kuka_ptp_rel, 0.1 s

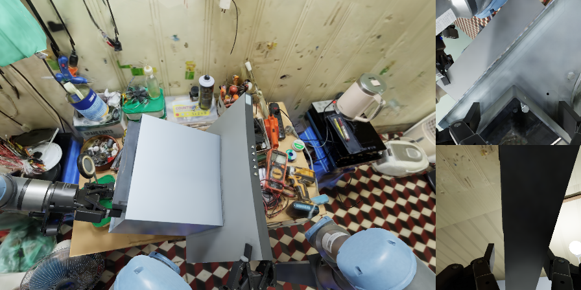R joints 28 -113 -98 -178 51 45, 134 1 372, 87 -30 39, 12 90 42, 54. L joints -41 -83 -106 -142 62 -60, 311 346 325, -14 -89 -43, 75 18 -64, 87. Camera 122 165 979, 46 -16 -87, -17 -98 9

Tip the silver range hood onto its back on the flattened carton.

R: PTP_REL {A1 -0.06, A2 -0.16, A3 0.09, A4 0.02, A5 0.01, A6 0.07}
R: GRIP(54.0)
L: GRIP(87.2)
